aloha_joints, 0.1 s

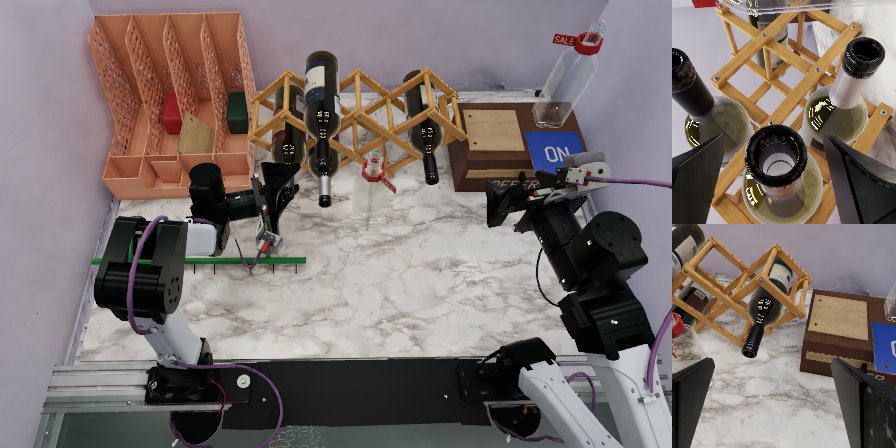R joints 13 30 48 -18 1 0, 246 -249 339, 98 22 0, 22 -98 0, 86. L joints -7 98 36 49 69 103, 375 120 154, 26 -96 -8, 1 9 -100, 72. Camera -170 42 941, 49 -1 -87, -1 -100 0
[-0.128, 1.712, 0.634, 0.863, 1.205, 1.803, 0.83, 0.222, 0.530, 0.844, -0.311, 0.025, 0.001, 0.99]

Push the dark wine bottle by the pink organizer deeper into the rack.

[-0.136, 1.764, 0.631, 0.816, 1.175, 1.766, 0.35, 0.222, 0.530, 0.844, -0.311, 0.025, 0.001, 1.00]
